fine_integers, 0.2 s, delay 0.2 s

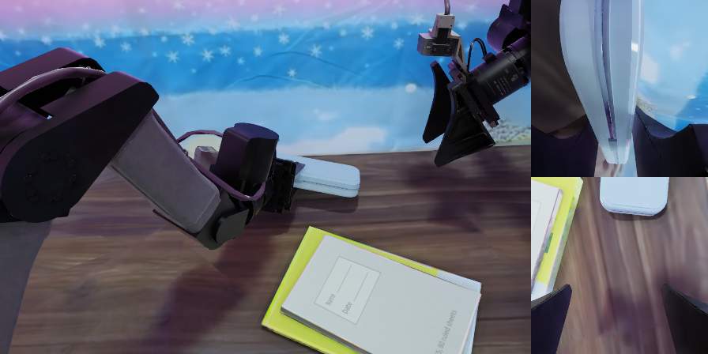R 431 -220 115, -6 77 -63, 96 -14 -25, 86. L 450 -15 42, 86 -29 -42, 38 -16 91, 27. Camera -110 38 532, 75 -1 -66, -2 -100 0
43097,-21993,11529,-18451,-14200,-6108,8617,45035,-1487,4170,17181,11973,7986,2730

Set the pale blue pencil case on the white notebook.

43548,-22013,12366,-18372,-14571,-6402,8700,45211,-1882,6779,16820,11867,7904,0
